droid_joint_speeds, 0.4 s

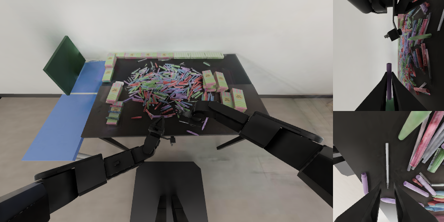R joints -33 27 64 -77 -34 28 72, 478 -139 22, 0 1 -100, 96 -28 -1, 27. L joints 10 -26 -70 81 -74 31 -43, 462 46 120, 93 -35 8, 8 0 -100, 10. Torso joints 20. Base. Camera 217 25 626, 50 0 -87, 0 -100 0

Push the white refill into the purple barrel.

[0.00, -0.02, 0.02, 0.06, 0.02, 0.00, -0.04, 0.73, 0.00, 0.00, 0.00, 0.00, 0.00, 0.00, 0.00, 0.97, 0.000, 0.000, 0.000, 0.000]
